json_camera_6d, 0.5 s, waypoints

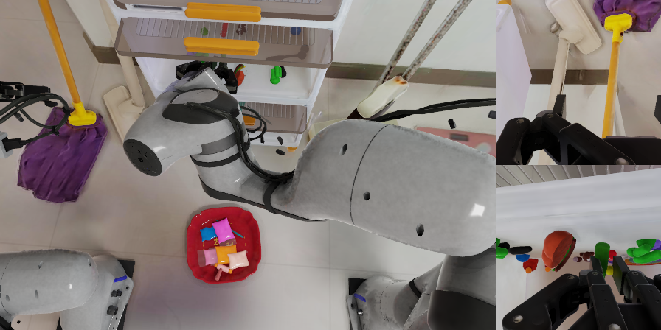R -64 -224 731, 26 -63 73, -95 -29 9, 19. L -438 -143 650, 2 -19 98, -100 -7 1, 89. Camera 969, 0 -33 -94
{"right": {"position": [-0.064, -0.224, 0.731], "rotation": [-0.149, 0.721, 0.676, -0.953, -0.286, 0.095], "gripper": 0.019}, "left": {"position": [-0.438, -0.143, 0.650], "rotation": [-0.066, 0.980, 0.188, -0.998, -0.069, 0.008], "gripper": 0.089}}

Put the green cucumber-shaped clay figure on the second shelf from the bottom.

{"right": {"position": [-0.068, -0.233, 0.741], "rotation": [-0.124, 0.729, 0.673, -0.964, -0.250, 0.094], "gripper": 0.003}, "left": {"position": [-0.438, -0.143, 0.649], "rotation": [-0.067, 0.980, 0.187, -0.998, -0.070, 0.007], "gripper": 0.089}}
